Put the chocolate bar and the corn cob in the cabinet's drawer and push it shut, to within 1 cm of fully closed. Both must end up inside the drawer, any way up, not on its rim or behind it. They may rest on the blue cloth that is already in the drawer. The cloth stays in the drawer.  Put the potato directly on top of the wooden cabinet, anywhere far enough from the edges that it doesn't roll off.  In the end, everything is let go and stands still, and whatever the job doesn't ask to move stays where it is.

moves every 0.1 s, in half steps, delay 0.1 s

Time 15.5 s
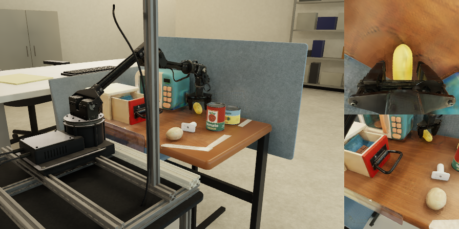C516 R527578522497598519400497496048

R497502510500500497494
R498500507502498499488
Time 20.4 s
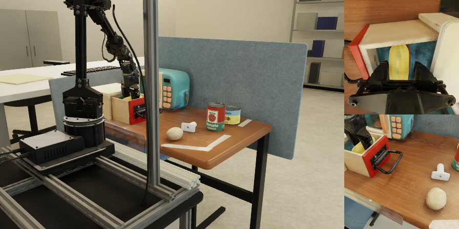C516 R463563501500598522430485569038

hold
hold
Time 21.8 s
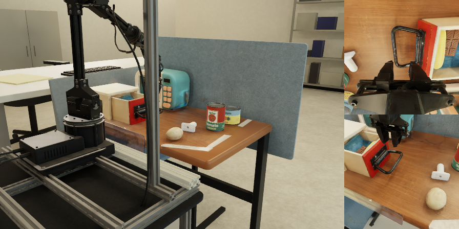C516 R485555484500599511428492569021

R528582471486500501489
R507584487487498503492
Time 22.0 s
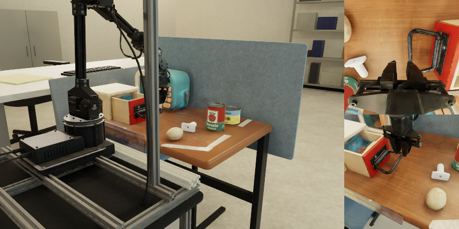C516 R489563479500600507429495570012

R502558496493498500494
R502536499494498499495
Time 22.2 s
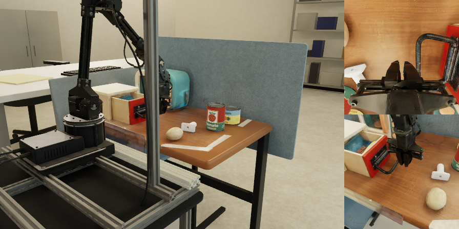C516 R490570478499600504429497570003

R500516500
R500504500
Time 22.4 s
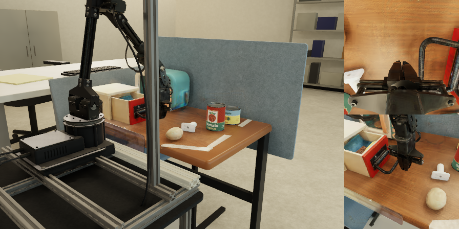C516 R490573478499600502428498570000

hold
R501500502499500498504
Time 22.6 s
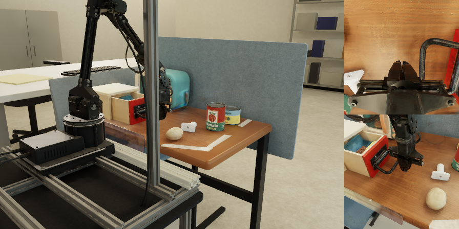C516 R490574478499600502428498570000

R493498510
R483496521
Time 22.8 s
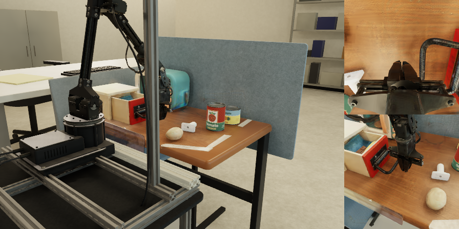C516 R490574478499600502429498570000

R469496532
R459496539
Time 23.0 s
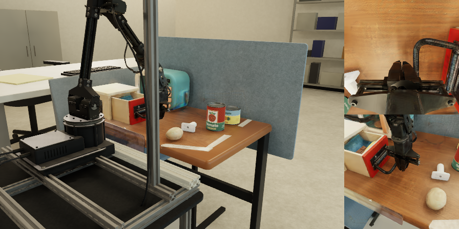C516 R488574480499600501429499571000

R450498543
R442498550
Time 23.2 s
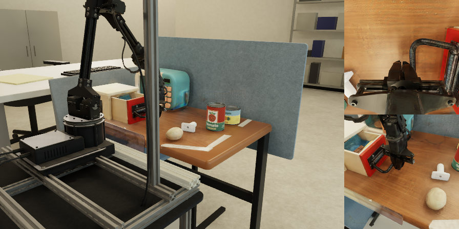C516 R485574483500600501430499571000

R441496551500494500500
R442498550
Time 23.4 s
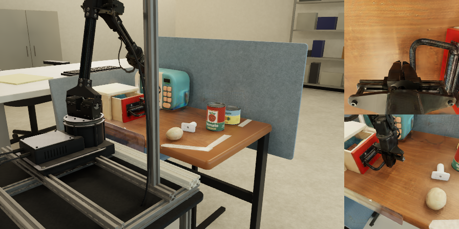C516 R479574487500600501430499571000

R452496542
R460498533
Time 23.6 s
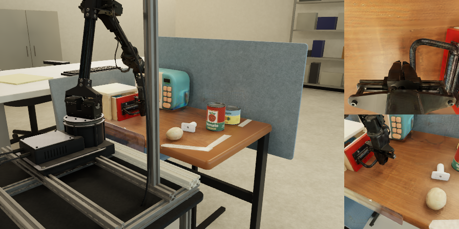C516 R474574491500600501429499571000

R471498525
R477496520
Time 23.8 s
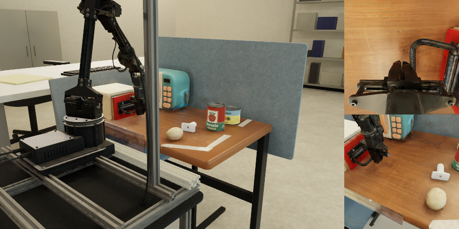C516 R471574494499600501429499570000

R485496514
R490498507
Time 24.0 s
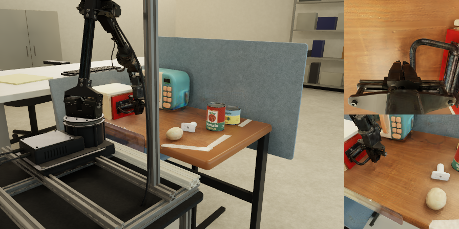C516 R470574495499600501429499570000

R494498505
R494496505
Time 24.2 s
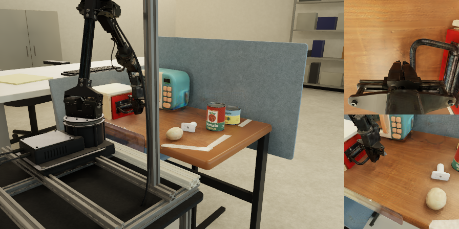C516 R470574495499600501429499570000

R494496505
R495496506
R496498505
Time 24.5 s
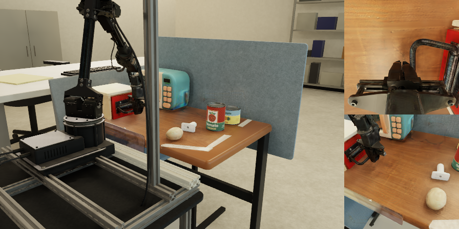C516 R469574495499600501428499570000

hold
hold
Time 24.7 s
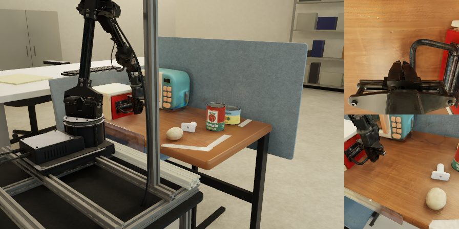C516 R469574495499600501428499570000

R506488498
R513476490
R533468467
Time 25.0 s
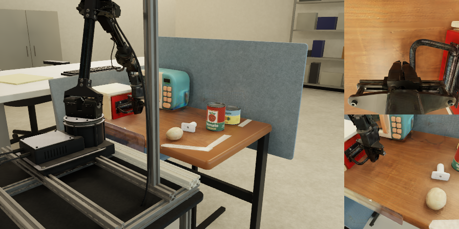C516 R469574495499600499428500570000

R552464447
R569476422503506500540
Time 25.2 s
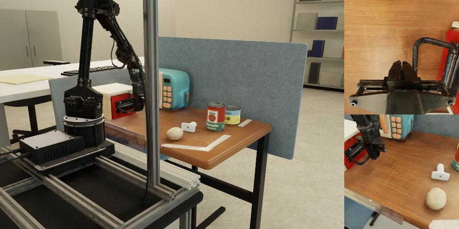C516 R472570494500600501426499567000

R570494401500506500540
R572498397500508500536
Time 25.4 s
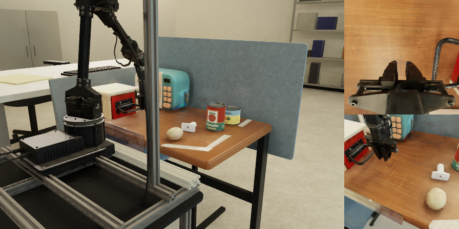C516 R479568485499600500426500567022

R574498400503508500517
R571498399503508500506
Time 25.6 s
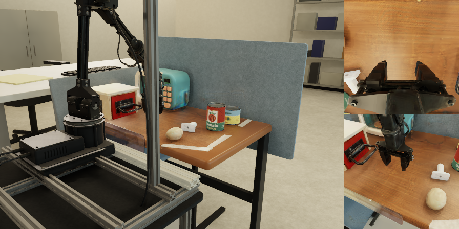C516 R486568475499600499426500567045

R570500398502508499500
R560498411503508498500
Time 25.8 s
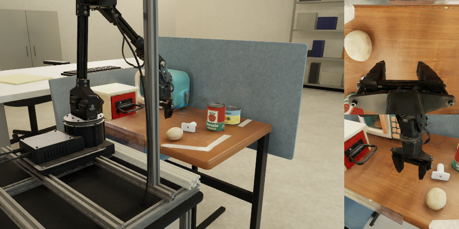C516 R493568466498600499426499567048

R550500421503510498500
R533500444500506497500
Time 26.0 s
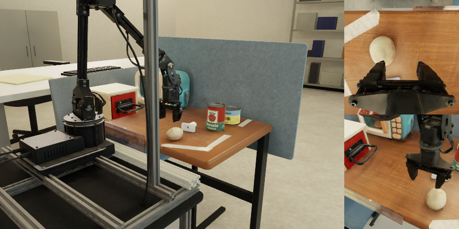C516 R498568458498600500427499568048

R522498463500506497500
R513500480
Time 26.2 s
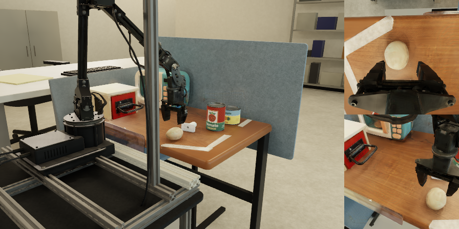C516 R501568453498600499428499569048

R506500488
R504500492
